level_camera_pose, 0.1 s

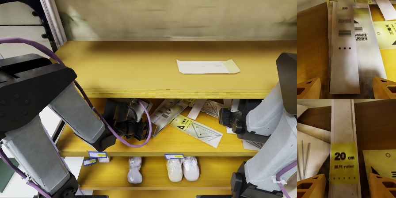R 325 504 482, 21 58 79, 97 -4 -23, 45. L -11 494 441, 58 51 63, 76 -6 -65, 55. Camera 526, -1 65 76, 100 1 0
R581626371521558579597496477045 L497623360558551563576494435055

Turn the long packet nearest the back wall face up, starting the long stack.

R581620371521549585597497477046 L496625360557552564576496435055
